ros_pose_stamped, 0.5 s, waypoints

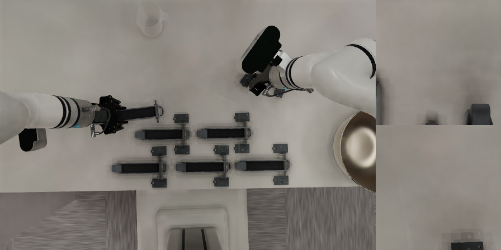R 431 -159 48, 14 16 -98, 81 -58 3, 13. L 340 185 64, 3 -32 -95, 99 11 0, 30. Camera 295 20 720, 3 0 -100, -2 -100 0
right_pose: {position: {x: 0.4308, y: -0.1590, z: 0.0475}, orientation: {x: -0.885, y: -0.454, z: -0.100, w: 0.037}}
right_gripper: {position: 0.0132}
left_pose: {position: {x: 0.3404, y: 0.1853, z: 0.0639}, orientation: {x: 0.659, y: 0.734, z: -0.110, w: 0.119}}
left_gripper: {position: 0.0301}

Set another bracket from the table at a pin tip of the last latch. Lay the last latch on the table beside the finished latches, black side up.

right_pose: {position: {x: 0.4001, y: -0.1302, z: 0.0662}, orientation: {x: -0.963, y: -0.254, z: -0.094, w: 0.009}}
right_gripper: {position: 0.0075}
left_pose: {position: {x: 0.3769, y: 0.0421, z: 0.0599}, orientation: {x: 0.699, y: 0.699, z: -0.109, w: 0.110}}
left_gripper: {position: 0.0000}
